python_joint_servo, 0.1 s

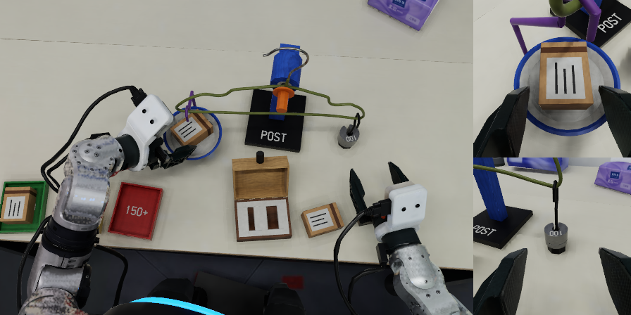R joints -30 -68 69 0 67 -31 -10, 348 -158 74, 88 43 -21, 44 -90 0, 58. L joints -18 29 4 -24 7 63 -53, 325 157 75, 65 -46 -61, -57 -82 1, 57. Camera 82 -9 712, 34 10 -94, 27 -96 0
right.servo_j([-0.515, -1.184, 1.209, 0.006, 1.164, -0.538, -0.182])
right.gripper.move(0.058)
left.servo_j([-0.314, 0.505, 0.073, -0.414, 0.129, 1.097, -0.927])
left.gripper.move(0.057)

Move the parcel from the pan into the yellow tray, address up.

right.gripper.move(0.059)
left.servo_j([-0.327, 0.484, 0.052, -0.369, 0.136, 1.066, -0.906])
left.gripper.move(0.058)
